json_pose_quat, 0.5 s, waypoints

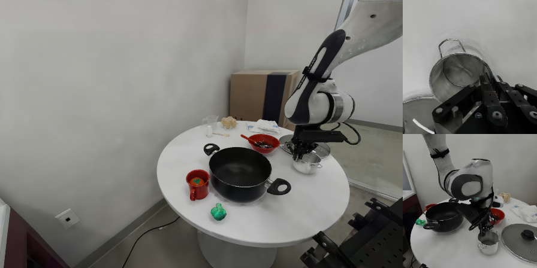R 477 -186 57, 0 1 -100, 47 88 1, 5. Camera 137 403 501, 82 -33 -47, -40 -91 -7
{"arm": {"position": [0.477, -0.186, 0.057], "rotation": [0.002, -0.245, -0.970, -0.003], "gripper": 0.005}}

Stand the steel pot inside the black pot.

{"arm": {"position": [0.479, -0.155, 0.147], "rotation": [0.001, -0.165, -0.986, -0.001], "gripper": 0.000}}
